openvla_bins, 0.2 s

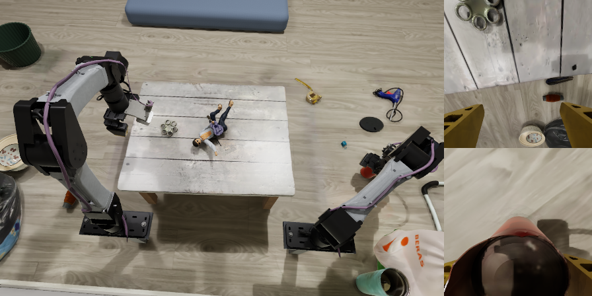R 666 94 1146, 18 21 96, 78 56 -27, 77. L -309 -88 861, -1 46 89, -18 87 -45, 78. Camera 1137, 1 -45 -89

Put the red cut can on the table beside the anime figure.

128 128 128 129 129 128 176 128 128 128 128 128 128 215
